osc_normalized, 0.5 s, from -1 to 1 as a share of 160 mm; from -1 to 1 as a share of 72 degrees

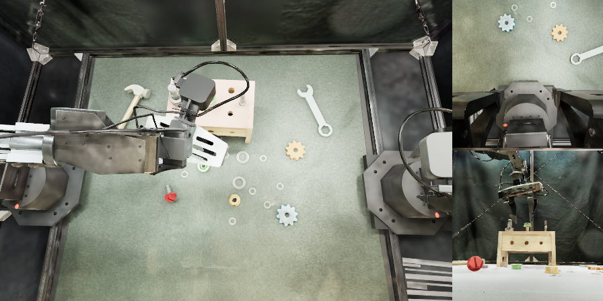R 2 -336 258, 1 20 -98, 100 0 1, 58. L 89 35 159, 37 -17 -91, 36 93 -2, 49. Camera -58 -45 645, 25 5 -97, 2 -100 -5

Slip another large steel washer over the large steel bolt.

[0.000, 0.000, 0.000, 0.000, 0.000, 0.000, -0.98, -0.075, -0.159, -0.369, 0.031, 0.020, 0.192, -0.70]
